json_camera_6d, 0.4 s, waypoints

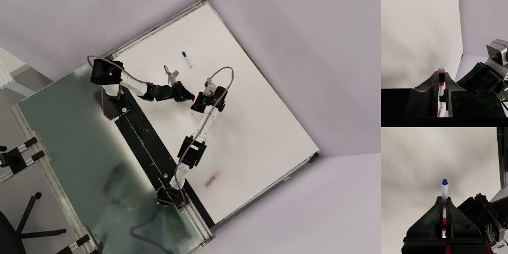R 18 -106 1254, -52 -24 82, -82 -15 -56, 8. L 6 -167 1270, 87 -23 43, 41 -13 -90, 13. Camera 1318, 0 -18 -98
{"right": {"position": [0.018, -0.106, 1.254], "rotation": [-0.259, 0.959, 0.117, -0.816, -0.153, -0.557], "gripper": 0.008}, "left": {"position": [0.006, -0.167, 1.270], "rotation": [-0.262, -0.965, 0.017, 0.409, -0.127, -0.904], "gripper": 0.013}}

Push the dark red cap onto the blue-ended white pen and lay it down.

{"right": {"position": [0.019, -0.107, 1.254], "rotation": [-0.251, 0.959, 0.128, -0.820, -0.141, -0.555], "gripper": 0.000}, "left": {"position": [0.006, -0.158, 1.269], "rotation": [-0.222, -0.975, 0.017, 0.416, -0.110, -0.903], "gripper": 0.000}}
